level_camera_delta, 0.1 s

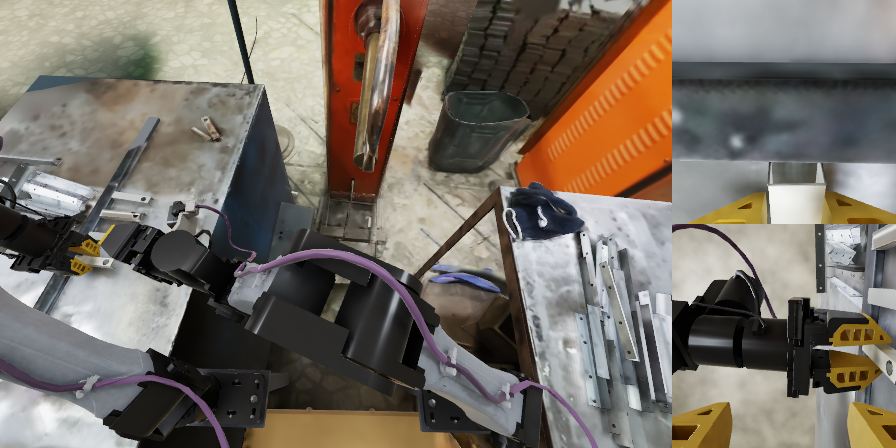R -364 434 184, -95 3 32, 3 100 -1, 47. L -499 526 187, 16 99 -5, 12 3 99, 18. Camera 539, -1 89 45, 100 1 0

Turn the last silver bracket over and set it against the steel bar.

R500498501500500500499 L504497503501502486493
